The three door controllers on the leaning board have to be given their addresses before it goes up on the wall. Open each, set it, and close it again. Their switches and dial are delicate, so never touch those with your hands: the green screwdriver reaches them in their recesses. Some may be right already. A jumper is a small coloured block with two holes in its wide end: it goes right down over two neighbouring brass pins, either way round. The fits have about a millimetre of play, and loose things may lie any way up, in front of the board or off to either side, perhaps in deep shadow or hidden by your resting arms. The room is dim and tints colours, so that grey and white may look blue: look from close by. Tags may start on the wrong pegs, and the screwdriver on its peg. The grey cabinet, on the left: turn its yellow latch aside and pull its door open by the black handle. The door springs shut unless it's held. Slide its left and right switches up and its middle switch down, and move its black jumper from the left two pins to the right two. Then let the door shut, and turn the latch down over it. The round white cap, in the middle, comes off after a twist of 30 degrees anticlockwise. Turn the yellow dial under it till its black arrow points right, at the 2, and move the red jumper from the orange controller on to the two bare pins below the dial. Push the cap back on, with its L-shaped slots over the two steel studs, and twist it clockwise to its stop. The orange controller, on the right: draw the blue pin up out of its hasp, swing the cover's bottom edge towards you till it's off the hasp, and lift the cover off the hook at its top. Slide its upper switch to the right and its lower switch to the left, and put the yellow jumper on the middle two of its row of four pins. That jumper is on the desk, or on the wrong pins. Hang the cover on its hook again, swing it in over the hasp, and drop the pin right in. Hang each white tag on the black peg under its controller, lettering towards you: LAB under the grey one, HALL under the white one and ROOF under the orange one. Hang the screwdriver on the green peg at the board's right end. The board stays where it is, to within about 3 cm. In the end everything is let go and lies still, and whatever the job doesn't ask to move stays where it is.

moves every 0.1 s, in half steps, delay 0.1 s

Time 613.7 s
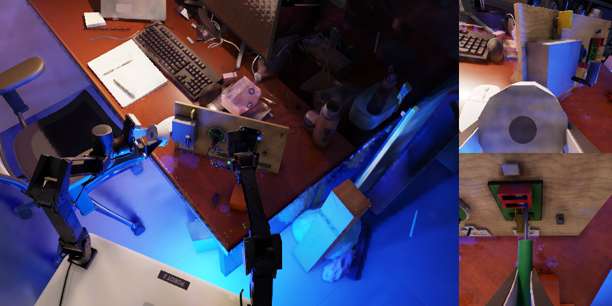C559 R514777410512584553596502473015 L437784438583524550555478419071

R503498503
R498498505
R494500507
R497500503
hold
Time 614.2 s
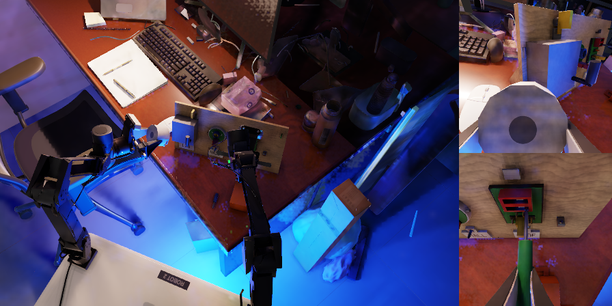C559 R514777411512584553596503473015 L437784438583524550555478419071

hold
hold
R494500500
R488500503
R483500505
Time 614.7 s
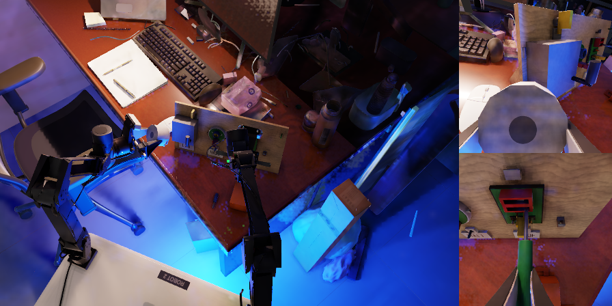C559 R513777411514584553596502472015 L437784438583524550555478419071

R478500505
R478500505
R478500505
R480500504
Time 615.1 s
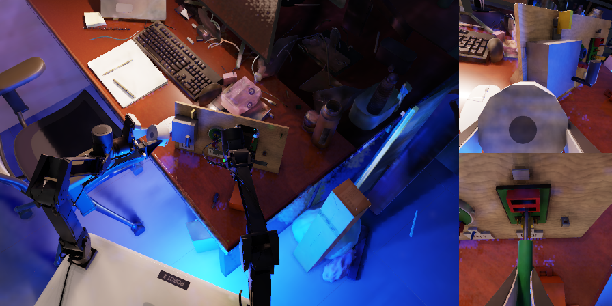C559 R512777412516584552596500471015 L437784438583524550555478419071

R482500503
R484500502500496506490
R484500502500494504490
R495500498502494504490
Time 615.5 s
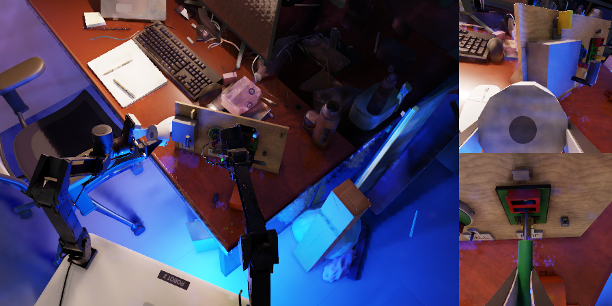C559 R511777412517584552595500470015 L437784438583524550555478419071

R506500493502494504490
R502494484502494504490
R497490477
R496490476
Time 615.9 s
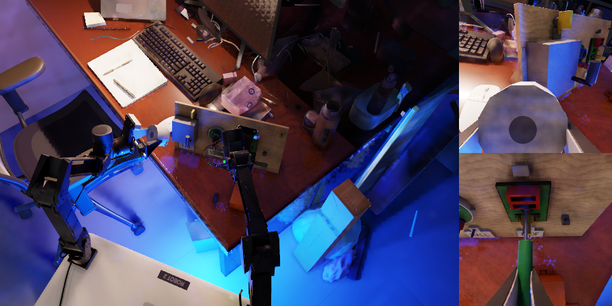C559 R511777410513584553596502473015 L437784438583524550555478419071

R500492485
R504492488
R503492486
R501490482
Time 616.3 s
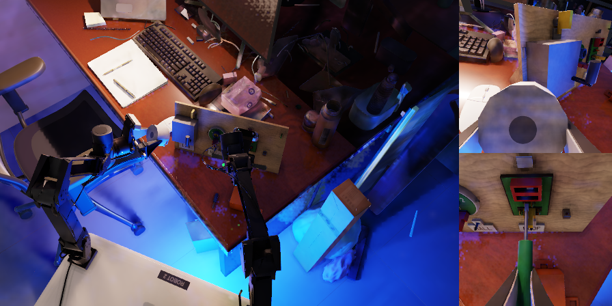C559 R510776407513584553597502474015 L437784438583524550555478419071

R501492482
R504492483
R506494489
R508496493
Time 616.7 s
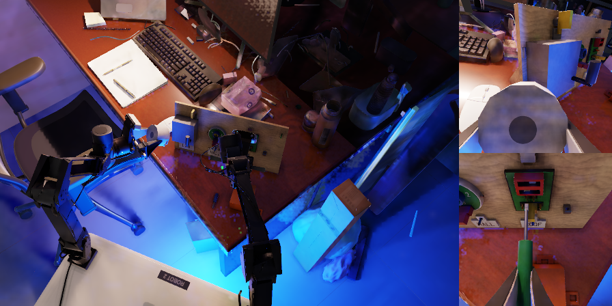C559 R509775405512584553597503474015 L437784438583524550555478419071

R509498494
R509498494
R509498496
R509496496
R507498497
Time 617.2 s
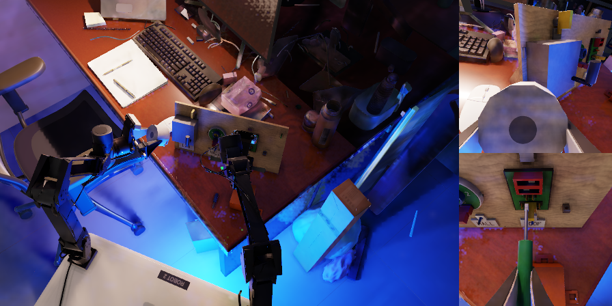C559 R509775405512584553597502474015 L437784438583524550555478419071

R507498497
R507498497
R507498497
R507498497
R506498498
R506498498
R506498498
R506498498
R506498498
R506498498
R504500498
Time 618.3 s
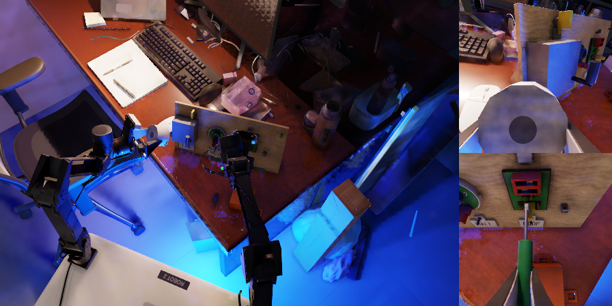C559 R510775405513584553596502473015 L437784438583524550555478419071

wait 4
R495496489502502506490
R488492477502504510490
R476492488507506523490
R468496500511506532490
